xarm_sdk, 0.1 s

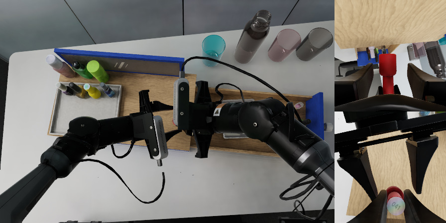R 303 2 207, 16 59 -79, 99 -6 15, 18. L 310 22 173, 22 -79 -57, 97 13 19, 52. Camera 196 -1 780, 22 6 -97, -4 -100 -7
right.set_servo_cartesian([303.3, 2.0, 206.7, 169.0, -36.5, 92.9])
right.set_gripper_position(150)
left.set_servo_cartesian([310.0, 22.1, 172.7, 161.5, 53.2, 82.6])
left.set_gripper_position(445)

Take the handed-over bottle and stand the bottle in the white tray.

right.set_servo_cartesian([307.1, 3.8, 213.7, 167.8, -37.1, 93.7])
right.set_gripper_position(101)
left.set_servo_cartesian([313.8, 21.2, 174.1, 160.3, 52.3, 81.7])
left.set_gripper_position(455)
